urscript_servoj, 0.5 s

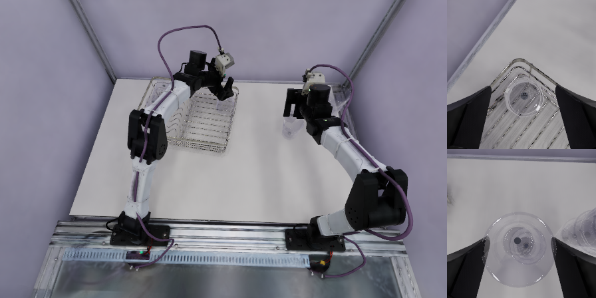R joints 8 84 62 -4 7 3, 443 -252 203, 90 2 -44, 2 -100 -1, 83. L joints -20 135 123 -20 32 22, 568 16 167, 49 -75 -45, -85 -53 -5, 83. Camera -150 14 889, 50 1 -87, 3 -100 1
servoj([0.1478, 1.4726, 1.0740, -0.0685, 0.1185, 0.0605]) # right
rq_move(20) # right
servoj([-0.3443, 2.3580, 2.1521, -0.3553, 0.5657, 0.3888]) # left
rq_move(19) # left

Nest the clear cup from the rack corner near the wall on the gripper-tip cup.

servoj([0.0918, 1.4781, 1.0204, -0.0112, 0.0769, 0.0491]) # right
rq_move(62) # right
servoj([-0.3438, 2.4111, 2.1317, -0.3466, 0.5666, 0.3841]) # left
rq_move(21) # left
